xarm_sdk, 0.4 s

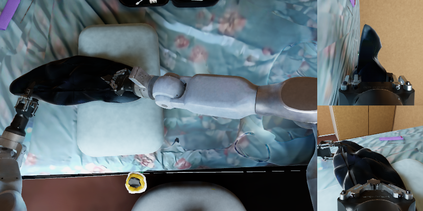R 552 318 215, 36 77 -53, 90 -43 0, 0. L 552 585 151, 95 -32 0, 0 -1 100, 51. Camera 200 130 1092, 27 -1 -96, -3 -100 0
right.set_servo_cartesian([552.1, 318.4, 215.4, 179.6, -58.2, 65.1])
right.set_gripper_position(0)
left.set_servo_cartesian([552.0, 584.9, 151.2, 90.0, -0.5, 71.1])
left.set_gripper_position(421)

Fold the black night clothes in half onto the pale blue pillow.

right.set_servo_cartesian([550.7, 319.8, 209.9, 179.7, -58.1, 65.3])
left.set_servo_cartesian([552.1, 584.9, 151.2, 90.0, -0.5, 71.0])
left.set_gripper_position(112)
